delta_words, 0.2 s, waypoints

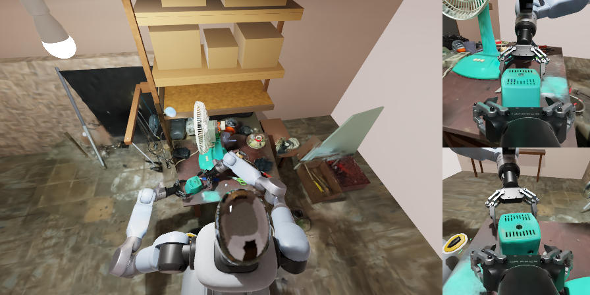R -136 1177 610, -74 62 -28, -35 0 94, 103. L -185 1176 583, 80 42 43, 47 0 -88, 103. Camera 1216, 2 78 62, 100 -2 0

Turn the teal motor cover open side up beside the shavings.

R left 3 up 1 near 1 tipaway 0 L away 1 tipaway 0
